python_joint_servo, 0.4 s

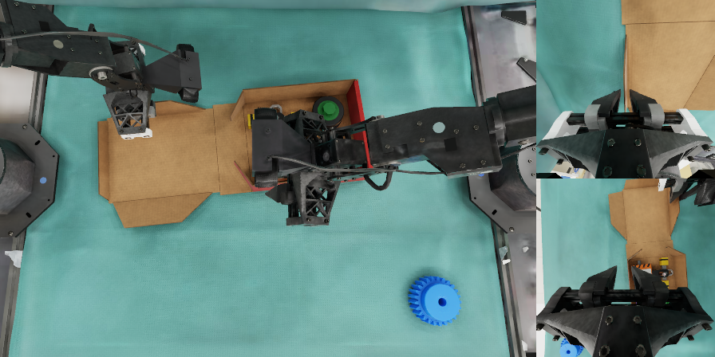R joints 4 5 24 -3 29 6, -26 -11 139, -1 53 -85, 100 1 -1, 30. L joints 23 0 44 9 44 11, 135 218 50, 12 2 -99, -99 -10 -12, 18. Camera -140 10 680, 21 -2 -98, -1 -100 2
right.servo_j([0.070, 0.081, 0.418, -0.052, 0.513, 0.105])
right.gripper.move(0.030)
left.servo_j([0.407, -0.004, 0.766, 0.163, 0.776, 0.194])
left.gripper.move(0.018)

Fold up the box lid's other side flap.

left.servo_j([0.227, -0.156, 0.731, 0.233, 0.981, -0.002])
